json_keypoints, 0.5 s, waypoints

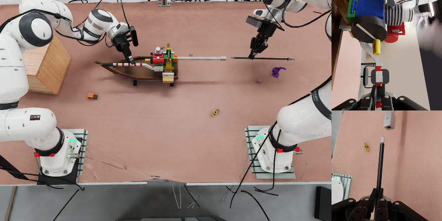R 409 -446 171, -55 31 -78, 83 5 -56, 8. L 378 165 178, -88 -47 1, 2 -1 100, 12. Camera -225 8 1027, 37 -1 -93, -2 -100 0
{"right": {"points": [474.7, -483.4, 263.9, 397.5, -446.6, 178.6, 420.6, -445.2, 162.9]}, "left": {"points": [483.7, 220.5, 175.9, 377.9, 164.5, 193.7, 377.2, 164.7, 161.7]}}

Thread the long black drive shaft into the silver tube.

{"right": {"points": [478.0, -475.7, 259.9, 403.5, -441.8, 171.6, 419.9, -441.6, 160.1]}, "left": {"points": [484.0, 220.5, 175.8, 378.0, 164.5, 187.6, 377.6, 164.6, 167.7]}}
